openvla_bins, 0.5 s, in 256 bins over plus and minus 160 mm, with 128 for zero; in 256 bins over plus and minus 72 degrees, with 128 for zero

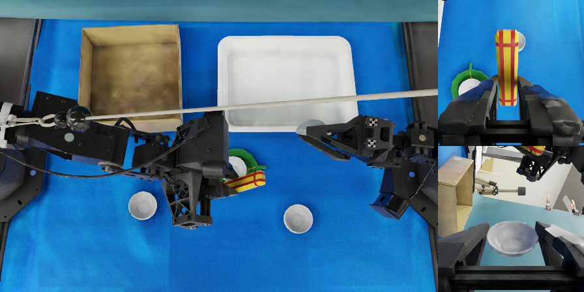R 148 -19 618, -99 -11 3, -2 -10 -99, 53. L 20 60 607, 73 28 63, 0 91 -41, 21. Camera 798, 0 -28 -96

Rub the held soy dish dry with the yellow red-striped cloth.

128 128 128 62 121 131 44 101 157 150 127 107 136 0
